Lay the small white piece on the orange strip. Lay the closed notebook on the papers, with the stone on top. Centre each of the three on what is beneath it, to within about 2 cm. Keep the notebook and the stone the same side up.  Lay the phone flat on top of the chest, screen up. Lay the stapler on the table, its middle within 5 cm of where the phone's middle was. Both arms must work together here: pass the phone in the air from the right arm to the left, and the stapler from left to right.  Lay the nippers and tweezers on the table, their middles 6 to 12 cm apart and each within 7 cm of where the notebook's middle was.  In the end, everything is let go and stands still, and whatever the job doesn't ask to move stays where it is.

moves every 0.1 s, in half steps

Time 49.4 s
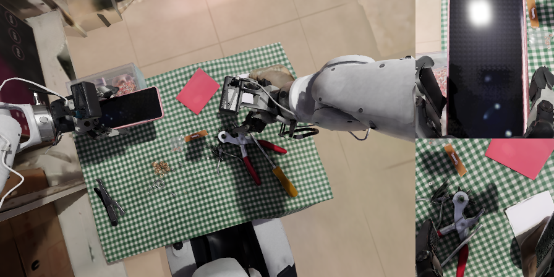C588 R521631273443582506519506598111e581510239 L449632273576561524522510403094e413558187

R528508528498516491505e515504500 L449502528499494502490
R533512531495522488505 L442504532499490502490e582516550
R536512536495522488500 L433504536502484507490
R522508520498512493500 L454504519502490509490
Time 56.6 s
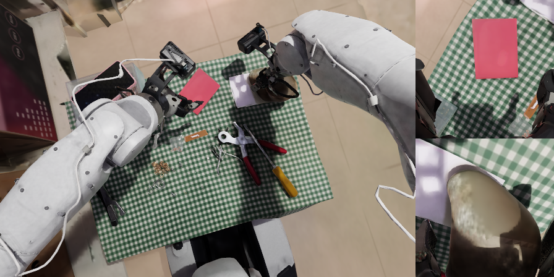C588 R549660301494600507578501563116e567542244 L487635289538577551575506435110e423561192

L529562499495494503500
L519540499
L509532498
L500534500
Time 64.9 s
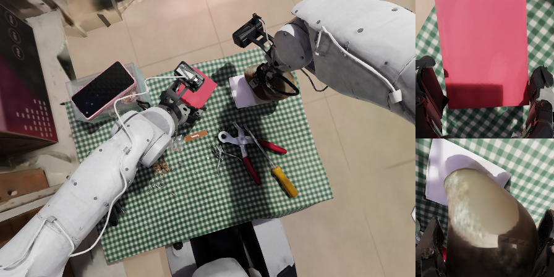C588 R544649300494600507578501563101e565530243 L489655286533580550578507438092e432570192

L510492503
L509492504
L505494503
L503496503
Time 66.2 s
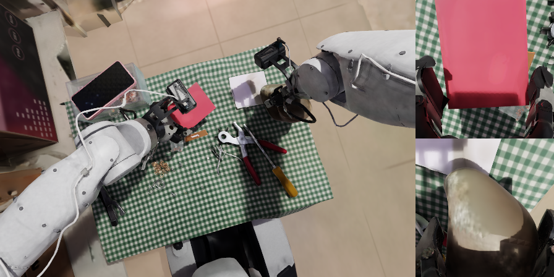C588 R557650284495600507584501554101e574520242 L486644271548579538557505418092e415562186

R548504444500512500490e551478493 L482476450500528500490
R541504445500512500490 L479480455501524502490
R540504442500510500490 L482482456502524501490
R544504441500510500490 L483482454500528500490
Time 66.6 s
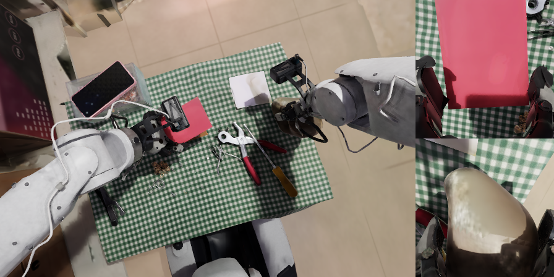C588 R564651275495600508588500548101e581516241 L484640263554579530542506410092e409558182

R546506442498510499490 L480486458499526502490
R541522445498508501490e543506495 L482486458499526502490e478492480
R538536448498506501490e542522498 L482486452500528500490e479494478
R533538453 L485488461501522498490
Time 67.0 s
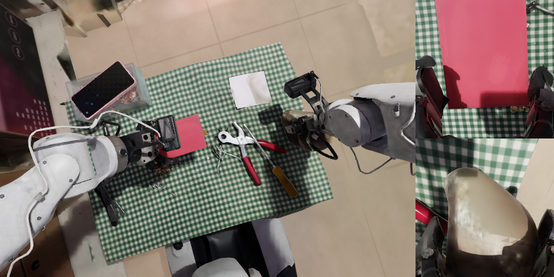C588 R572654266496599509591500542101e588516240 L480637254558579518523506403092e404556179

R517530467 L483492461500524500490
R506522485 L484490459499526502490
R502518494 L483490462499522502490
R500512494 L489494479500512500490
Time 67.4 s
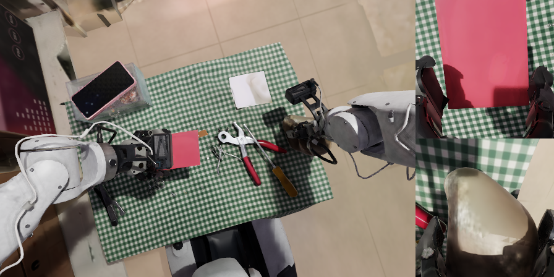C588 R574658263496600508591501542101e589520240 L478635246561579508506506400092e401553177

R500508494 L492498483500510500490
R500508494 L491498479500512500490e495476505
R500508494 L491496479500512500490e496470507
R500506492 L488498484501510502490
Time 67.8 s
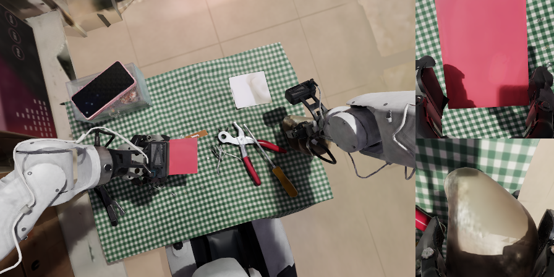C588 R575659263496600508591500542101e589520240 L477634242562579504499506400092e400550177

R500506494 L491498485499510502490
R500506494 L493498486499508502490
R500506494 L493498488499508502490e500476508
R498506491 L493498486500508500490e499472510
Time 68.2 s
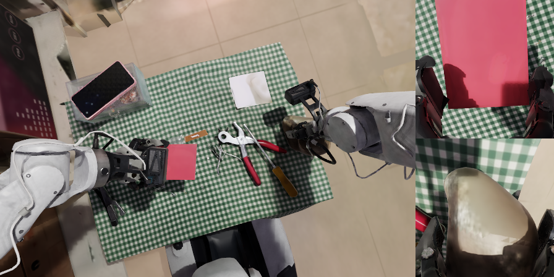C588 R575659263496600508591501542101e589521241 L476633239562579499492505400092e400547177

R500504494 L493502494
R499504496 L497502497
R499504496
R499502496
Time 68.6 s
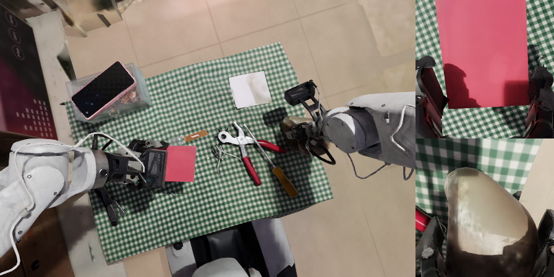C588 R574660262496600508591501542101e589521241 L475632238562579498490506401092e400545178

hold
hold
R501502498500502500520
R501502498500502500520
R501500496500500500517
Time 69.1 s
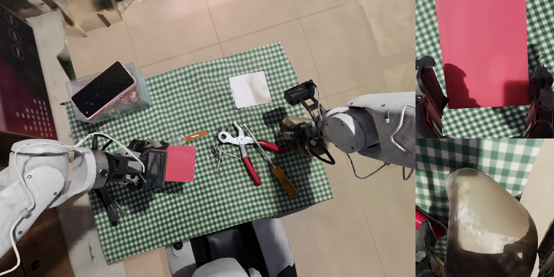C588 R574660263495600508591501542117e589521241 L475633238561579499490506401092e400545178

R503502497
R504500499
hold
hold
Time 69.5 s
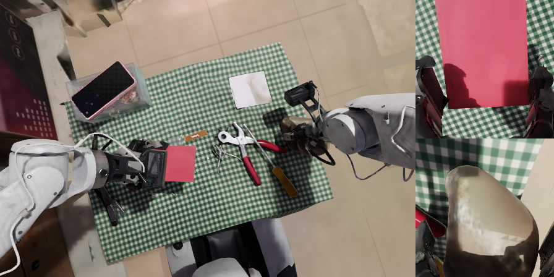C588 R574660262495600508591501542119e589520240 L475633238561579499490506401092e400545178

R500466500
R500434500
R495412503504498501500
R494406500507494504500
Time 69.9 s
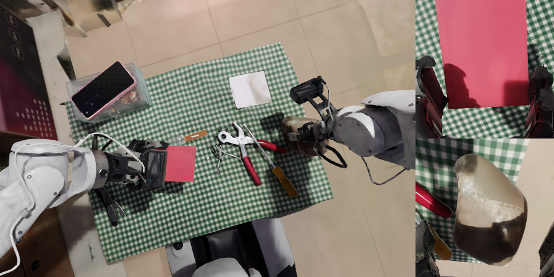C588 R574650262495600508591501542119e591512237 L475633238561579499490506401092e400545178

R479408493514484508500e542426451
R468412488520478511500e545432446
R453434484521474514500
R451450483521474514500
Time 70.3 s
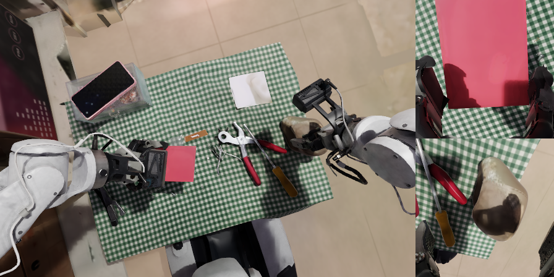C588 R567633260485597521582500557119e598499228 L475633238561579499490506401092e400545178

R452468479518474511495
R459478483514478510495
R467484485511482507500e513496491
R482490491505490503500e512500493
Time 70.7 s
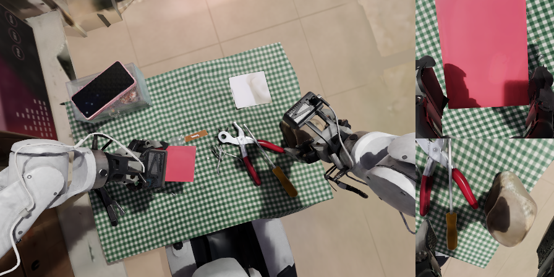C588 R560629257476593527573499568115e599496226 L475633238561579499490506401092e400545178

R481490493505492505500
R481490495507492506500
R481492493505492503500
R485494494503492503500
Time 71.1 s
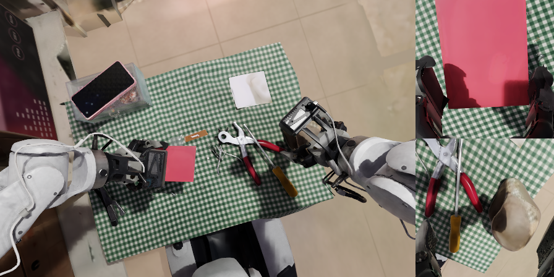C588 R557627256472592529569498572115e600496225 L475633238561579499490506401092e400545178

R485494496505492503500
R485492494505492503500
R487494493503494503500
R491494496504494501500
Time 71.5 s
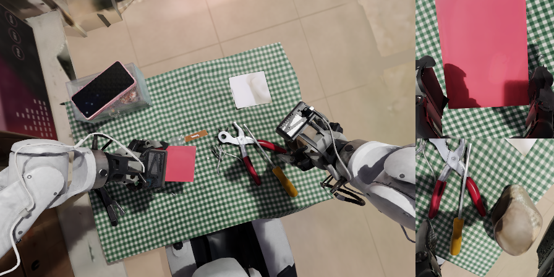C588 R554626255469590530566498575115e600495225 L475633238561579499490506401092e400545178

R494496498
hold
hold
hold
Re504500499
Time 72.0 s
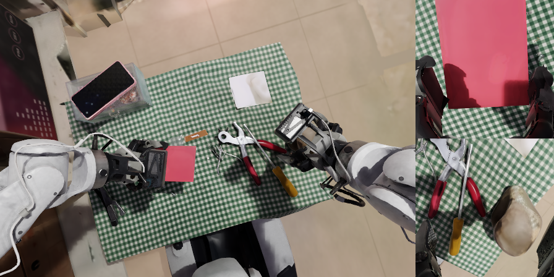C588 R554626254469590531565497576115e599495225 L475633238561579499490506401092e400545178

R502496501499500504500e516504494
R504494501498502506500e535508486
R510494503498502508500e551514480
R510492503497500512500e563520473
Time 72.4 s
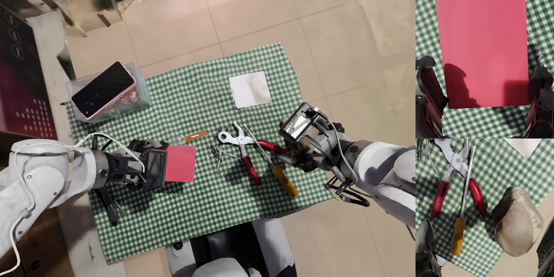C588 R554625254464589529565501576115e607497222 L475633238561579499490506401092e400545178

R512492501496500514500e575528466
R511494499496500514500e583538458
R504496493496498515500e587552452
R497500489497496518500e586566448
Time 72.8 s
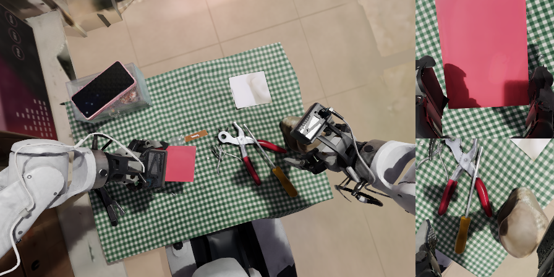C588 R556624253456586526562508578115e621504215 L475633238561579499490506401092e400545178

R489504487499494520500e583580445
R478508480499490520500e575596443
R467512477499486518500e564608444
R453514475501484519500e549620449
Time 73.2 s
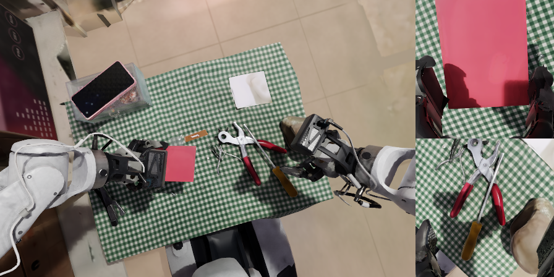C588 R551626248442579520552517584115e636525203 L475633238561579499490506401092e400545178

R441516474503480519500e532630455
R428516473506478518500e516636461
R417514476508476517500e497636470
R405510477511474515500e481636478
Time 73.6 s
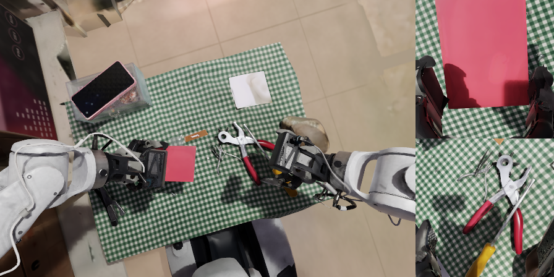C588 R537630242431572512534517592115e639551196 L475633238561579499490506401092e400545178

R397504482513476512500e466630487
R392496484516476510500e453620496
R392490486518474511500e444608502
R397486490518476509500e436596506
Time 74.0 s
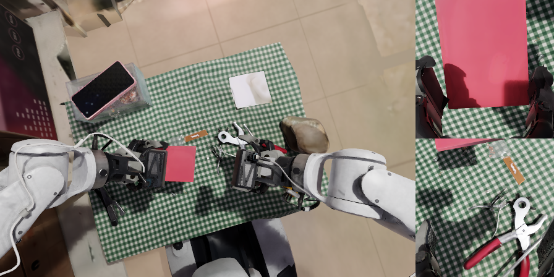C588 R516629239425566508516507598115e630574195 L475633238561579499490506401092e400545178

R403482491519480507500e435582510
R411478493519482505500e437568512
R423478492517484505500e441554512
R437480496514488504500e449540512
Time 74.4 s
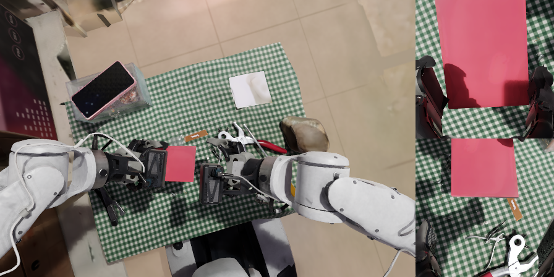C588 R500625238423563507504494600115e618586197 L475633238561579499490506401092e400545178

R453484496510492501500e462528511
R471490499506494500500e476516506
R488496499e489508501
hold
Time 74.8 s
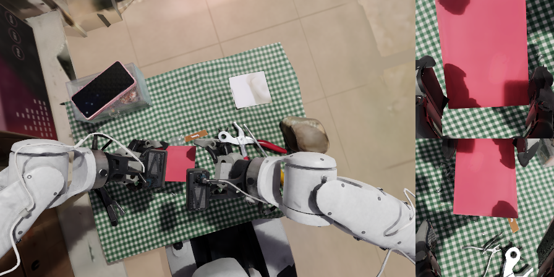C588 R495624237422562506500490600115e614590198 L475633238561579499490506401092e400545178

hold
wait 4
R488516499
R476528498
R473530493
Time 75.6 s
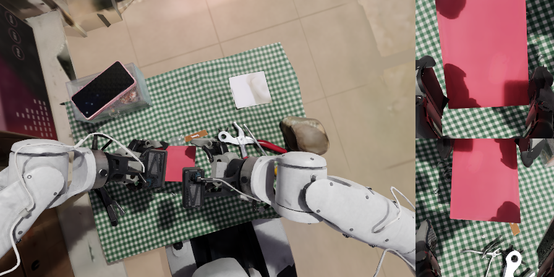C588 R493627238423563507501490599115e612592198 L475633238561579499490506401092e400545178

R483516495
R486514496
R484514498
R484514498
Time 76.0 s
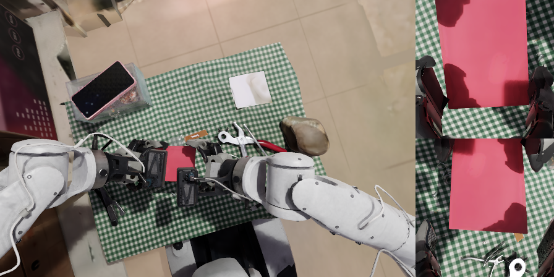C588 R490631237423563507500490600115e608594197 L475633238561579499490506401092e400545178

R488510499
R490510499
R488510497
R488510497
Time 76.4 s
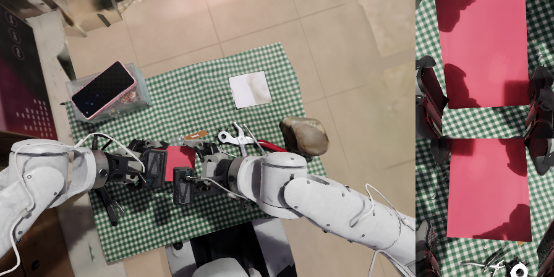C588 R488633237423563507500490600115e607595197 L475633238561579499490506401092e400545178

R490508497
R494504498499500502460
R496500499499500502460
R498500499500500500460
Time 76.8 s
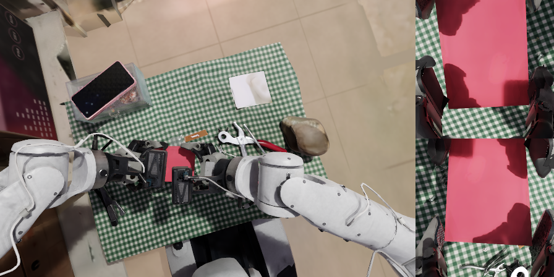C588 R487634237422563507501490600098e606595197 L475633238561579498490506401092e400545178

R499500498500500500460
R499500498499500502460
R499500498499500502460
hold
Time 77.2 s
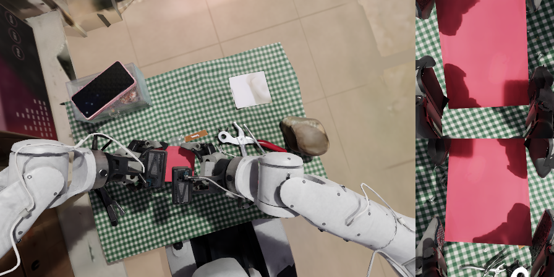C588 R487634237422562507501490599098e606595197 L475633238561579498490506401092e400545178

hold
hold
hold
L501500502500500500519
L501500502500500500519
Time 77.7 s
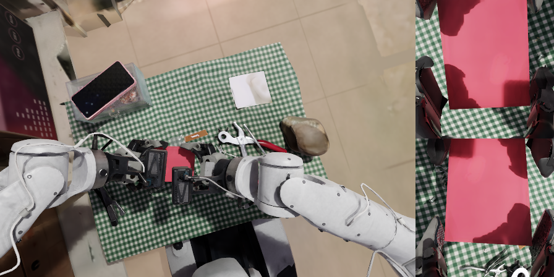C588 R487634237422562507501490600098e606595197 L475633238561579499490506401101e400545178

L500500500500500500514
hold
hold
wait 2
L480482499
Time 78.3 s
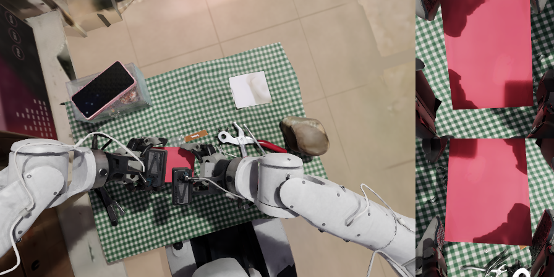C588 R487634237422562507501490600098e606595197 L475632238561579498490506401109e400544178

L459464498
R524504521 L450466495501508502493
R546510537 L455478488503516503493e491462496
R561516551501504498490 L458484485503516503500e496460501
